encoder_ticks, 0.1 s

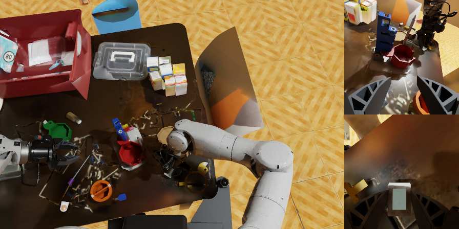R joints -20 -61 -12 -91 5 -1 68, 293 -14 38, -33 19 -92, 50 87 0, 33. L joints -73 -18 113 -91 -79 -9 -64, 322 332 203, 16 -78 -61, -86 -41 29, 50. Camera 69 -40 1194, 38 2 -92, 1 -100 -1
1821,1353,1909,1014,2102,2033,2827,33,1218,1841,3334,1011,1153,1945,1317,50

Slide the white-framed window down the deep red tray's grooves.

1829,1359,1914,1004,2109,2037,2834,0,1218,1841,3334,1011,1153,1945,1317,50
